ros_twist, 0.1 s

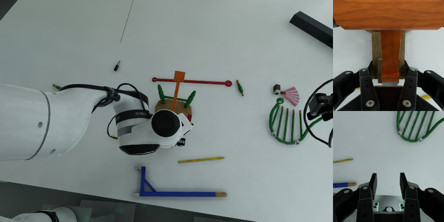R 408 -383 310, 0 0 -100, 6 -100 0, 39. L 366 30 13, 17 -1 -98, -6 -100 0, 53. Camera 140 8 756, 45 5 -89, 14 -99 1

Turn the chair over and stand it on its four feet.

right_twist: {linear: {x: 0.000, y: 0.000, z: 0.000}, angular: {x: 0.00, y: 0.00, z: 0.00}}
right_gripper: {position: 0.040}
left_twist: {linear: {x: 0.017, y: -0.007, z: 0.090}, angular: {x: 0.00, y: 0.00, z: 0.00}}
left_gripper: {position: 0.013}
